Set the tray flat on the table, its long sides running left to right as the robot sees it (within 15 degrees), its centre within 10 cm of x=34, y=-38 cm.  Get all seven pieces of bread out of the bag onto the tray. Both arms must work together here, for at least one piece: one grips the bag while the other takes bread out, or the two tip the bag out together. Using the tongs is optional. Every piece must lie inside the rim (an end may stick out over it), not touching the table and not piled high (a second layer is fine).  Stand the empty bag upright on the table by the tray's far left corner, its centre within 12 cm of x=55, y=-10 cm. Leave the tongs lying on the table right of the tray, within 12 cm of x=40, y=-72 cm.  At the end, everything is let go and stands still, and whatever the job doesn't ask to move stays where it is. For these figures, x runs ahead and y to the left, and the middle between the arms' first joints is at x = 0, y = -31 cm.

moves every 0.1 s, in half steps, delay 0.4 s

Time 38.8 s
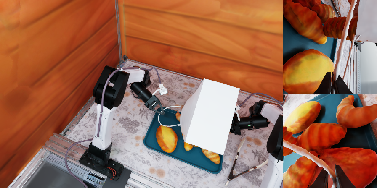C548 R595690371414547517539542582008 L531677379571541443491426434004

R484360524565492480493 L475428498550492474497
R485366515567494479493 L480436498552496473497
R488372512569496478493 L484442503553498472497
R492396508560496482493 L488460503542498477497
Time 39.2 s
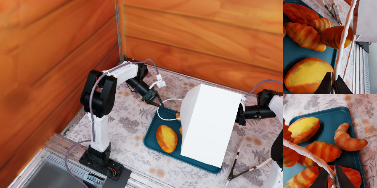C548 R594671375417549526540520589008 L528663378576546454486442420004

R493424505548496485493 L490474502531498482497
R491446504537496490493 L489486500522498486497
R493456503534494492493 L491490500519498488497
R492452501534494492493 L490486498519498488497
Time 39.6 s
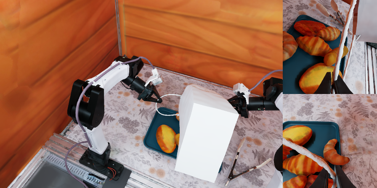C548 R592654376422549538539490592008 L525652377582547469483468407004

R491448500534494492493 L491482495519498489497
R495452498530496493493 L492482497516498491497
R495458498528496494493 L495486498511500491497
R497466499524496496493 L496492500508500492497
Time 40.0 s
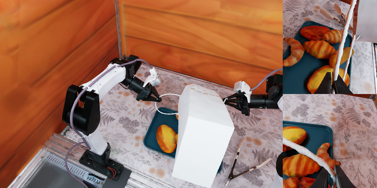C548 R591651377423548541537482591008 L524652377584547473483475405004

R497468499523496497493 L495492498508500492497
R497468499522496495493 L495492498508500492497
R497468499522496495493 L495492498508500492497
R497468497520496496493 L495492498506500493497
